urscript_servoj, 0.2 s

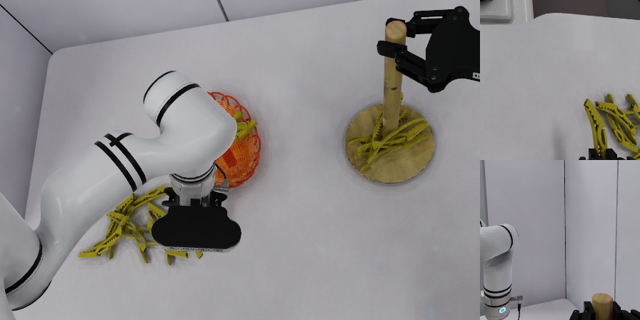R joints 35 112 -62 -52 -82 -79 88, 467 -46 322, 39 91 -9, 92 -40 0, 22. L joints -60 -97 135 57 120 87 -44, 348 242 75, -6 27 -96, 8 96 26, 13. Camera 144 -12 863, 33 22 -92, 2 -97 -22
servoj([0.6079, 1.9620, -1.0907, -0.9047, -1.4237, -1.3779, 1.5423]) # right
rq_move(167) # right
servoj([-1.0399, -1.6958, 2.3573, 0.9900, 2.0992, 1.5192, -0.7718]) # left
rq_move(201) # left

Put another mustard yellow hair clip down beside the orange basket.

rq_move(255) # right
servoj([-1.0418, -1.7249, 2.2898, 0.9492, 2.0525, 1.5144, -0.8626]) # left
rq_move(255) # left
